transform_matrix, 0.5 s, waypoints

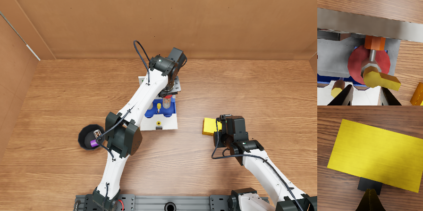R 277 -213 80, 51 5 -86, 9 -100 0, 0. L 431 21 181, 22 -5 -97, 16 -98 9, 30. Camera -18 47 923, 46 1 -89, 1 -100 -1
right matrix: 0.854 0.092 0.512 0.277 0.077 -0.996 0.049 -0.213 0.514 -0.003 -0.858 0.080; gripper: 0.000
left matrix: 0.962 0.157 0.222 0.431 0.173 -0.983 -0.054 0.021 0.210 0.090 -0.973 0.181; gripper: 0.030

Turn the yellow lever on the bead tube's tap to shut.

right matrix: 0.855 0.091 0.511 0.277 0.077 -0.996 0.049 -0.213 0.513 -0.002 -0.858 0.079
left matrix: 0.754 0.588 0.295 0.430 0.629 -0.775 -0.062 0.015 0.192 0.232 -0.953 0.213; gripper: 0.035
